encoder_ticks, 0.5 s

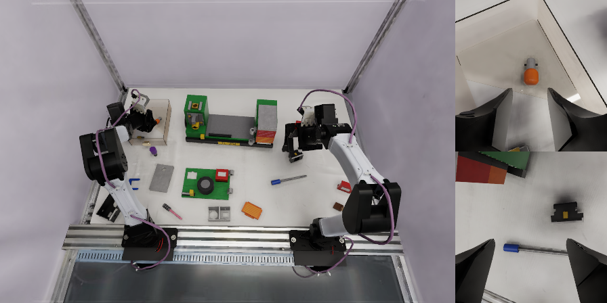R joints 4 82 64 -41 -17 -2, 321 -233 138, 47 33 -82, 25 -94 -24, 89. L joints 18 115 66 12 37 24, 499 375 62, 80 -37 -47, -42 -91 0, 43. Camera -173 12 956, 50 1 -87, 2 -100 -1
2097,2981,2771,1584,1853,2024,89,2252,3355,2803,2190,2473,2316,43

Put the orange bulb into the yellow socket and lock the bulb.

2097,2981,2771,1584,1853,2024,89,2229,3420,2823,2240,2448,2297,44
